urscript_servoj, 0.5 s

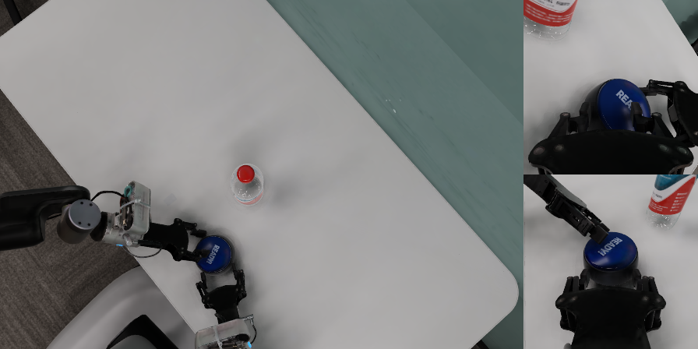R joints 3 30 -32 -104 9 26 29, 378 14 27, 41 75 -52, 87 -48 0, 59. L joints -6 47 39 -105 -56 24 -8, 398 85 46, 49 -68 -54, -44 -73 52, 42. Camera 470 -21 1149, 11 11 -99, 70 -71 0
servoj([0.0530, 0.5257, -0.5671, -1.8125, 0.1607, 0.4562, 0.5054]) # right
rq_move(28) # right
servoj([-0.1091, 0.8220, 0.6835, -1.8260, -0.9842, 0.4124, -0.1446]) # left
rq_move(92) # left

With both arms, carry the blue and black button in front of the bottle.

servoj([0.0534, 0.5108, -0.5791, -1.7951, 0.1560, 0.4272, 0.5032]) # right
rq_move(36) # right
servoj([-0.1098, 0.8000, 0.7024, -1.8117, -0.9749, 0.4017, -0.1653]) # left
rq_move(101) # left
